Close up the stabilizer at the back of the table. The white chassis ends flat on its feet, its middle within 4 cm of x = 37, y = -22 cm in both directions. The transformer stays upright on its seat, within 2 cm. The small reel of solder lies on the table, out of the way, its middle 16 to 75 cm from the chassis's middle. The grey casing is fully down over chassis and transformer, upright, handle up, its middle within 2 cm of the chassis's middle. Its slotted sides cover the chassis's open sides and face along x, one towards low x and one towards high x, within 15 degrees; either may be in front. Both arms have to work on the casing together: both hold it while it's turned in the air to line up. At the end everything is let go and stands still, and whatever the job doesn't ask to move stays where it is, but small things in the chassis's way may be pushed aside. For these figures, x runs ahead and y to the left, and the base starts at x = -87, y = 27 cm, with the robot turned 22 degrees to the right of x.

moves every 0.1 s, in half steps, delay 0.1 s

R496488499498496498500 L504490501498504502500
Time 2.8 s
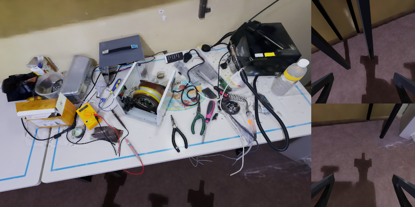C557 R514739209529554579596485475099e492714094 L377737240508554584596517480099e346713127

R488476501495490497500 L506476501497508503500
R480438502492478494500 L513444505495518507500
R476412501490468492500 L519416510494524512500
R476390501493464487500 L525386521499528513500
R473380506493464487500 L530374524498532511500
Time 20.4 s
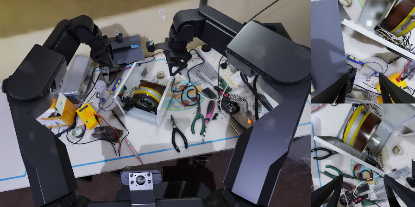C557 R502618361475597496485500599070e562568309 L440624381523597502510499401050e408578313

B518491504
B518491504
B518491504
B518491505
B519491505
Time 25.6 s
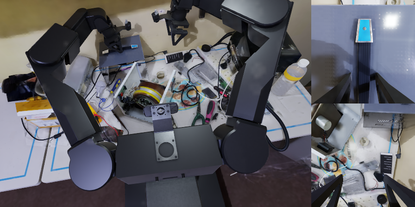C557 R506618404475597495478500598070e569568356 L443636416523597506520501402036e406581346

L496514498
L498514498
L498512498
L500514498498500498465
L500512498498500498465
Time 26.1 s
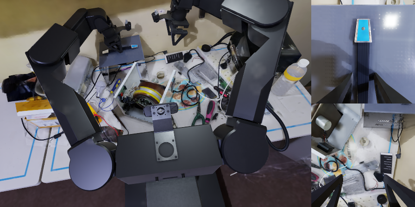C557 R506618404475597495478500598070e569568356 L443636416523597506520501402027e406581346

L496514498496500500481
L496514498496500500482
L496514498496498500482
L498514498496500500482
L498512498
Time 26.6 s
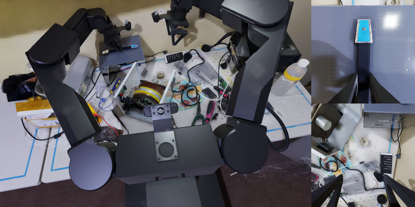C557 R506618404475597495478500598070e569568356 L443636416523597505520501402018e406581346

L500512498
L498514498
L498512498
L498512498
L498512498
L500504498
L500496498
L498490500
L500482502
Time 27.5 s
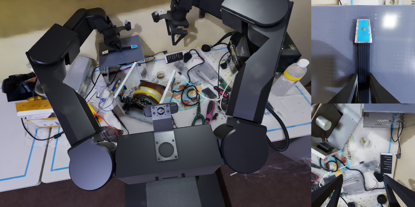C557 R506618404475597495478500598070e569568356 L443635415523597504520499402018e406581346

L502482502
L504486504
L504486504
L504486504
L504486504
L504486504
L502486504
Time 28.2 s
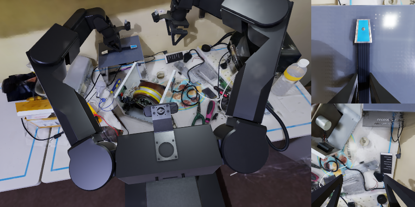C557 R506618404475597495478500598070e569568356 L442635415523597503520498402018e406581346

L500488502
L500488502
L500488502
L500482502
L500476502
L500460502
L500444504
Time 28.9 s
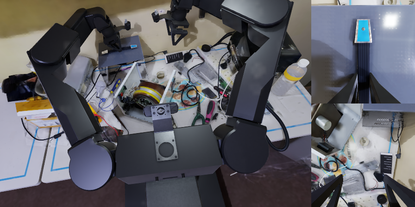C557 R506618404475597495478500598070e569568356 L443635415523597501520496402018e407580346

R498508500500502502500 L498424502508498501490
R496518500500504504500e502500500 L498408502510498499490
R492534495497504506500e513510505 L497404492508498499490
R494550495497506506500 L497412488508498499490
R491562491495506512500 L496418479506500499490
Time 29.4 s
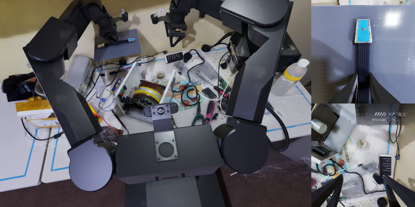C557 R504621405472596497482498598070e570569356 L442622413523597501520496402018e409575344

R493574489493508513500 L497432474506500499490
R497546488495504508500 L496448481
R503518486e523516511 L493460491
R497526494499504506500e527522515 L492464485
R497520494495504510500 L491458487
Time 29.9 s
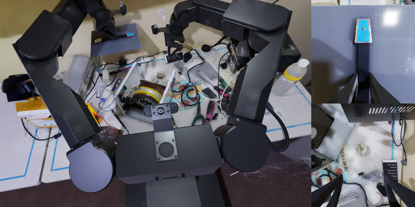C557 R501633404465594497487498599070e574576360 L443614409522597503520498402018e409569340

R507516493 L491450491
R499542494498504504500e516518516 L492446485e484460478
R498524496 L494446485
R504498484494498503500 L493438489506500499490
R505480494 L494450497
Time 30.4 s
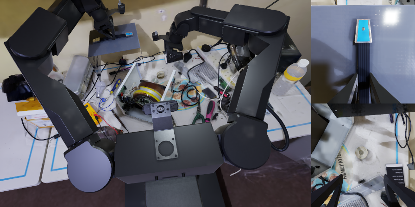C557 R500642404462593497490499599070e577581363 L443611407522597502519497402018e407566338

R498524498500502504500 L493458487
R500522498 L493458487
R505514488494500501500 L493458489
R507488495 L492454497
R502524498498502502500 L493454487
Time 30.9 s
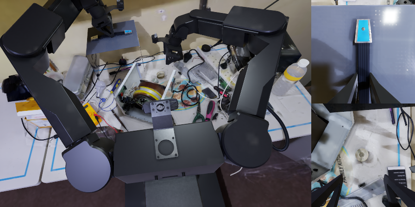C557 R498644403460592497490499599070e577582364 L443607406522598502519498402018e406563337

R502522498 L493454487
R503502488494500501500 L493446489
R503484494 L492452495
R500520496 L493460489
R502516498 L493458489
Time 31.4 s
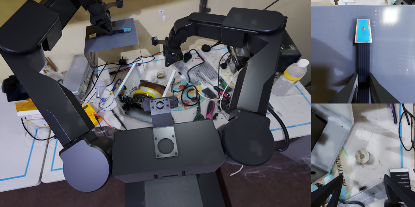C557 R498648404459591497491499600070e578583365 L442604404522598502519498402018e405559336

R503504490e512510505 L493452491
R499520494498502502500e511518509 L493458489
R498510496e509506507 L493458491
R509496495 L493454493
R505506494e508498505 L493454491e488468485
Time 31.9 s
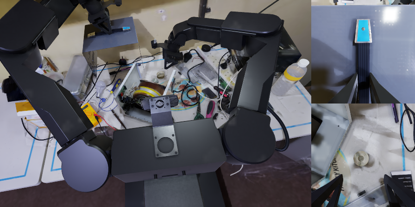C557 R497653403459591497491499600070e578586367 L442602403522597502519498402018e404557334

R504490498 L493452491
R504496498 L493454493
R503508494 L492460495
R500518496 L495466493
R500510496 L495466493
